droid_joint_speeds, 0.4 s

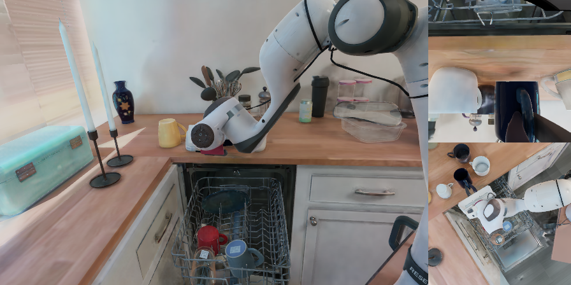R joints 11 22 4 -113 -98 122 -1, 712 8 93, 64 -68 -34, 73 69 0, 11. Camera -39 569 446, 76 -53 -38, -59 -80 -6

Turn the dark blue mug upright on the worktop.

[0.16, 0.28, -0.06, 0.02, -0.27, -0.46, 0.36, 1.00]
